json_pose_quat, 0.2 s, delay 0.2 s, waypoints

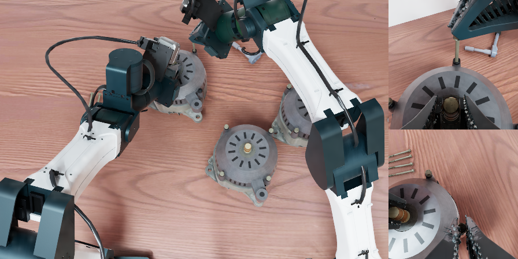R 482 74 182, 22 72 -66, 95 -31 -3, 8. L 421 118 161, 75 -41 -52, -47 -88 0, 13. Camera -3 1 921, 35 8 -93, 5 -100 -7
{"right": {"position": [0.482, 0.074, 0.182], "rotation": [0.250, -0.742, -0.530, -0.326], "gripper": 0.008}, "left": {"position": [0.421, 0.118, 0.161], "rotation": [0.120, 0.844, -0.213, 0.477], "gripper": 0.013}}

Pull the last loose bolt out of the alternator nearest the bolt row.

{"right": {"position": [0.486, 0.076, 0.232], "rotation": [0.245, -0.734, -0.533, -0.342], "gripper": 0.003}, "left": {"rotation": [0.121, 0.846, -0.212, 0.475], "gripper": 0.000}}
